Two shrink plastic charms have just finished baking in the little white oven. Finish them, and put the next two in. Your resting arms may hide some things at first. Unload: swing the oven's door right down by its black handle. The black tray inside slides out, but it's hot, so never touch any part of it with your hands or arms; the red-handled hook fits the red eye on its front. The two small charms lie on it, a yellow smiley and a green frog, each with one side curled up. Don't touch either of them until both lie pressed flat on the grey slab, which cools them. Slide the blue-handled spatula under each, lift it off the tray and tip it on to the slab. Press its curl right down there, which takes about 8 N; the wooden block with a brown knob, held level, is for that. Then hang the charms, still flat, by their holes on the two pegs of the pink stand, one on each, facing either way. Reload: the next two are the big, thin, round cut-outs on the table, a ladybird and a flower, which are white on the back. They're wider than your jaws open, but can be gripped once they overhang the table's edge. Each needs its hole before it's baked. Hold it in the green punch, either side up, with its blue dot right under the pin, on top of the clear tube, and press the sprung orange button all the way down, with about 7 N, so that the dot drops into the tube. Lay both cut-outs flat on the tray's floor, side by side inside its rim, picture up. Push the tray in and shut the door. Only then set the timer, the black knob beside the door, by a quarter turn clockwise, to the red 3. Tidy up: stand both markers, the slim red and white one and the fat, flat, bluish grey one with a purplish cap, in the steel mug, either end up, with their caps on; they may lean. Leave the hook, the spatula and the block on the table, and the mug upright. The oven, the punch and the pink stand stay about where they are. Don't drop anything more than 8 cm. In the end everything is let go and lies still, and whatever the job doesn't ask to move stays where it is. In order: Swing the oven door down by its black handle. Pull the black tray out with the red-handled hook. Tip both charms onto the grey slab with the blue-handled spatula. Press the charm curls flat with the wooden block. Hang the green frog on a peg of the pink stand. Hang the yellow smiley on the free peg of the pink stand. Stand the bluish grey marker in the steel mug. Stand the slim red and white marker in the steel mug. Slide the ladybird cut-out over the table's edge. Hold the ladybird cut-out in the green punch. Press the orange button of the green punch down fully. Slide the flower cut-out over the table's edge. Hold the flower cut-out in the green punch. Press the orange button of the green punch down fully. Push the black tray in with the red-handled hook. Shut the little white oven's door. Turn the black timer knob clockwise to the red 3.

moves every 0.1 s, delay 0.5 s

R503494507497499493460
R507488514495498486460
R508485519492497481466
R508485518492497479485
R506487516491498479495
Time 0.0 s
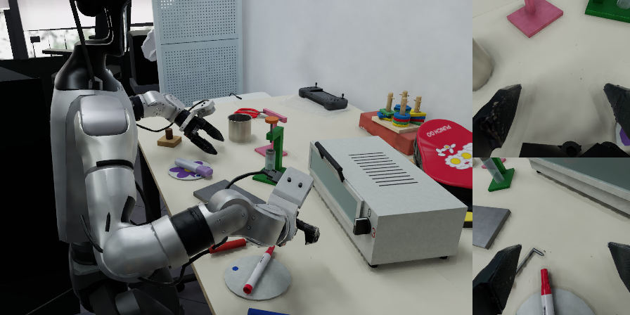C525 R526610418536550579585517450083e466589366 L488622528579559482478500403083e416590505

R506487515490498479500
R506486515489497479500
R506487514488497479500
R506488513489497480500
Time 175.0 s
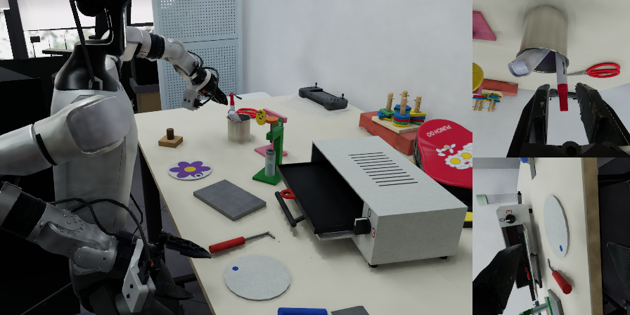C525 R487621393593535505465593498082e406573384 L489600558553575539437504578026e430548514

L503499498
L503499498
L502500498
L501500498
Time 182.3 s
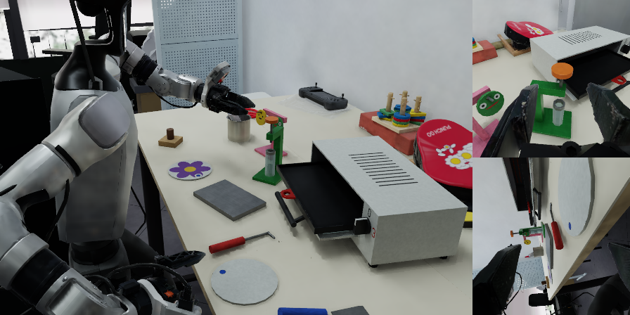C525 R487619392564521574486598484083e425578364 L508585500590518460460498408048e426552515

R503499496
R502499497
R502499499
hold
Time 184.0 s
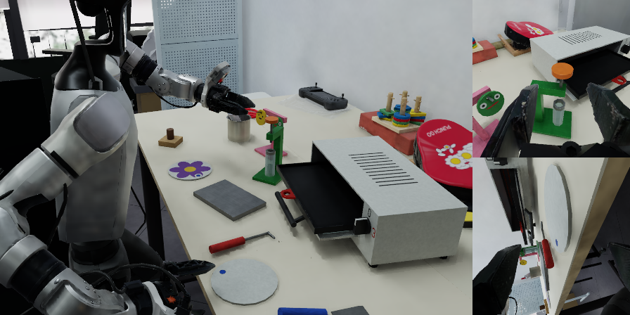C525 R491626392578526557478597486083e421584372 L508585500590518460460498408048e426552515

R510511509498505504500
R504509506
R499509504499499502500e502505507
R496509504499499503500e501504507
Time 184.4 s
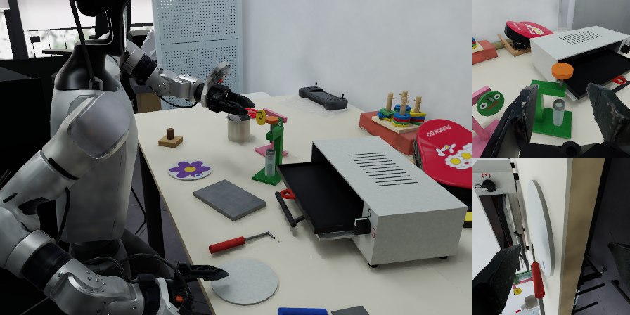C525 R496632394586533540470594487083e418589383 L508585500590518460460498408048e426552515

R496506503499499502500
R497505504499498502500
R490505501
R482505498
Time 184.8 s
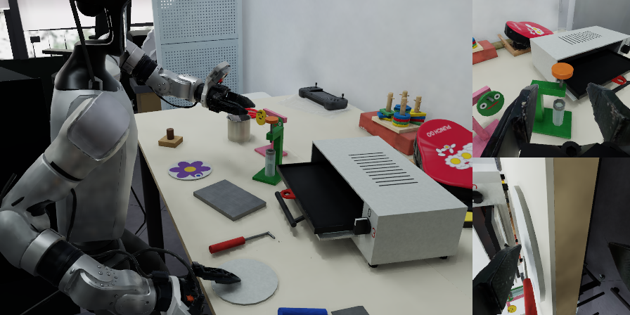C525 R499636396587538533464592487083e419592387 L508585500590518460460498408049e426552515

R476504496
R476504495
R476504495
R476504495
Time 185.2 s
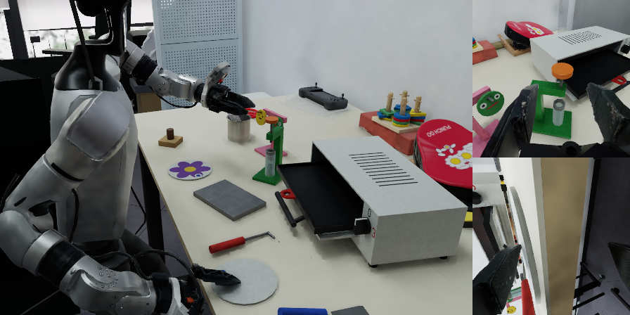C525 R499636395587538532465593487083e420593388 L508585500590518460460498408049e426552515

R482504497
R489504500
R493504501
R494504501
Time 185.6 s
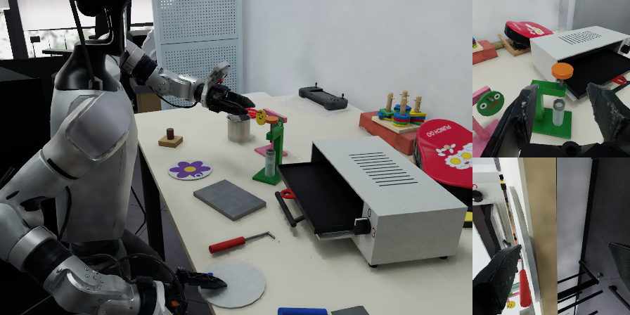C525 R492636393587538533464593487083e416590387 L508585500590518460460498408049e426552515

R496496502500499501500
R497487502500499500500
R498481502502492497500
R501478502504486494500
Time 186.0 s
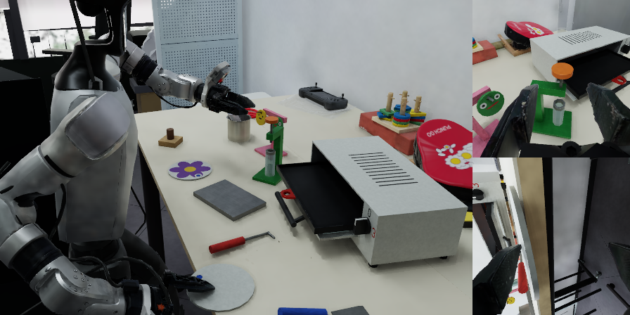C525 R488636392587538533465593487083e414588387 L508585500590518460460498408049e426552515

R500480500505482494500
R499481499506482495500
R499481499506481494500
R499481499506481494500e519498477
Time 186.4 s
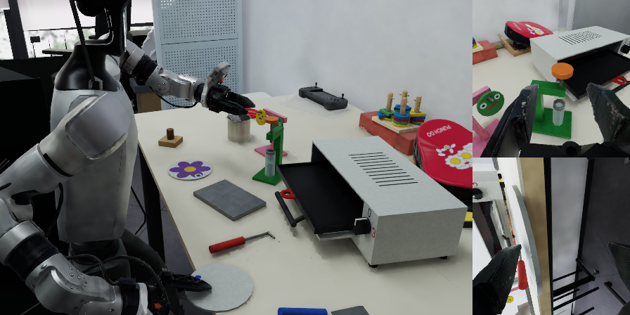C525 R487634391586539534464592485083e414586386 L508585500590518460460498408049e426552515

R498483499505481495500e520498479
R496484497504481496500
R496490497503488498500
R497497499502496499500
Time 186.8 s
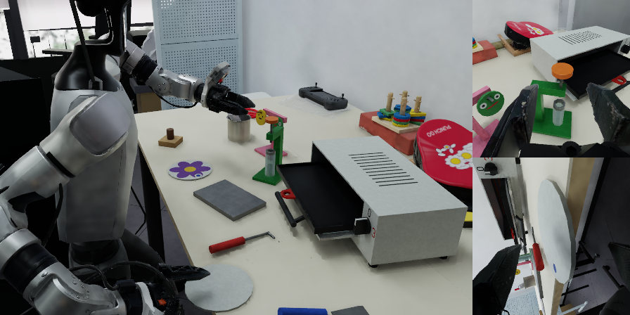C525 R488627391578531554475595482083e418584376 L508585500590518460460498408049e426552515

R498500501
hold
hold
hold
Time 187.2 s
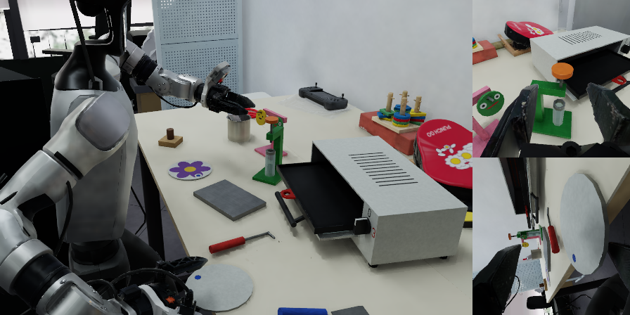C525 R488620390565522572486597483083e425583367 L508585500590518460460498408049e426552515

R499506501503499497483
R500510502506499495483
R499514501507500495491
R497511500504500497500
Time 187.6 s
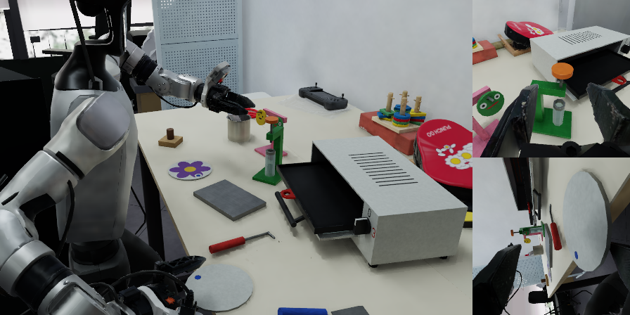C525 R487620390564521574486598484083e426582366 L508585500590518460460498408049e426552515

R497509500503500498500
R498508501504500497500
R499510502505500497500
R498511502505500497500
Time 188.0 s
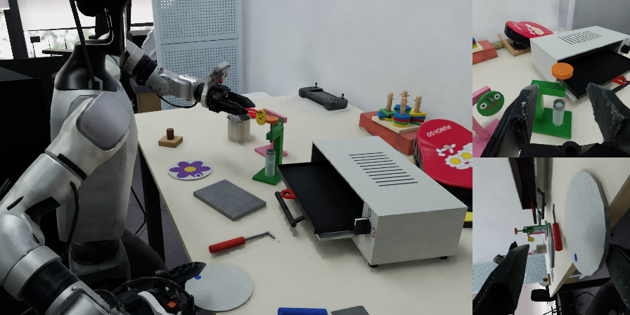C525 R488621390564515575491599488068e427584367 L508585500590518460460498408049e426552515

R497510501504499497500
R497507501502499498463
R497505500501499500463
R498502500500500501478
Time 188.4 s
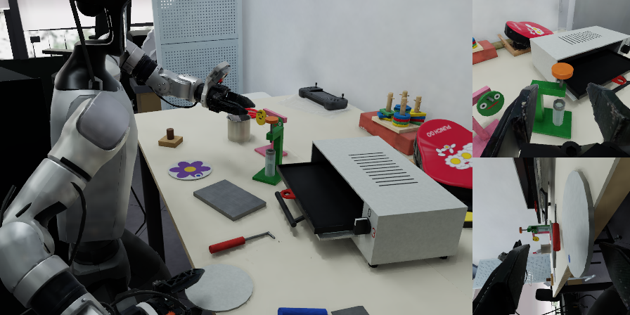C525 R488624391565506575497600494067e430587367 L508585500590518460460498408049e426552515

R499502501500500501495
hold
hold
hold
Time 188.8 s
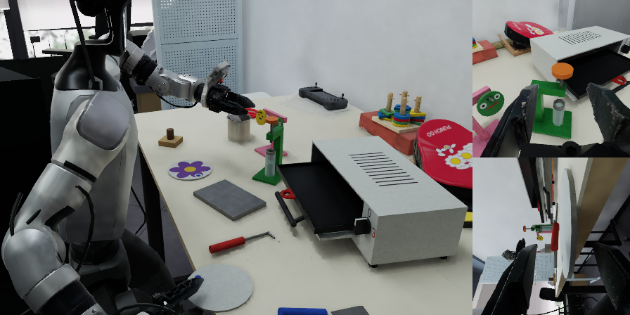C525 R487626391565500576501600499044e433590368 L508585500590518460460498408049e426552515

hold
hold
R499500500500500500470
R499500500500500500470
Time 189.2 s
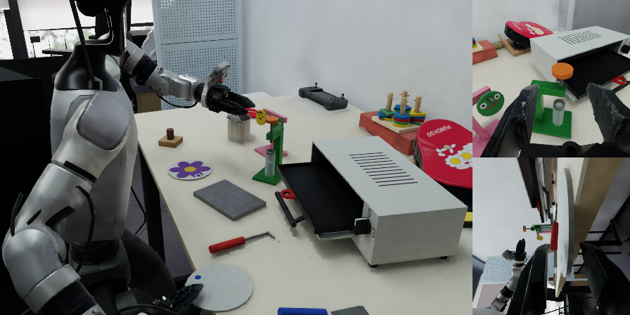C525 R487626391565501576500600499031e433590368 L508585500590518460460498408049e426552515

R499500500500500500484
hold
hold
hold
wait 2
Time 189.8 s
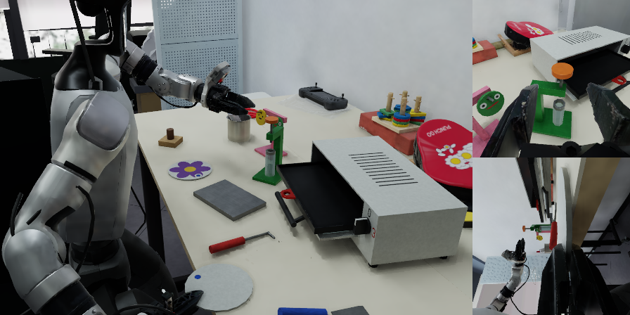C525 R487627391565501576500600499004e433590369 L508585500590518460460498408049e426552515

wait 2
R501500499500506500497
R501500498500513500497
R502499496500518500497
R503500494499519500497
R504500494498519500497
R504500494498519500497
R503500495499518500497
R503500495499518500497
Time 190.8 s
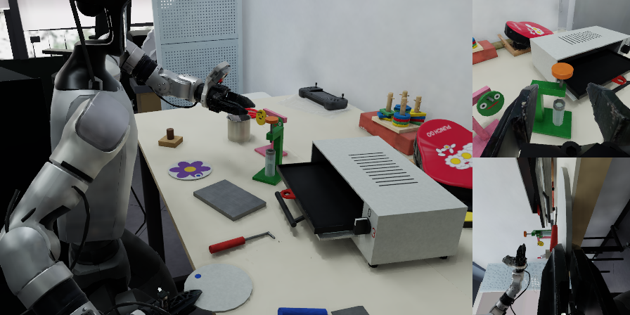C525 R486627391572500569500600500004e429590371 L508585500590518460460498408049e426552515

R504500495499518501497
R504500495499519501497
R504500495499519501497
R503500495499518500497
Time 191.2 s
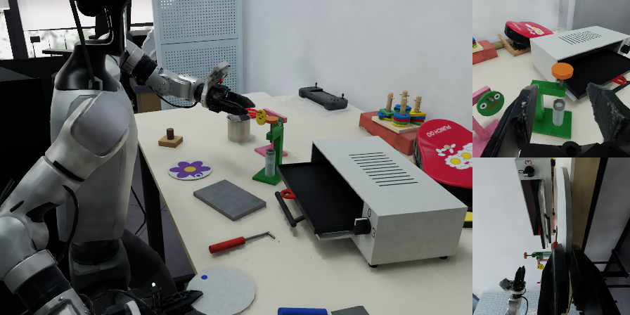C525 R487627390585500553500600500004e422591378 L508585500590518460460498408049e426552515

R502500496499511500497
R501500498499505500497
hold
hold
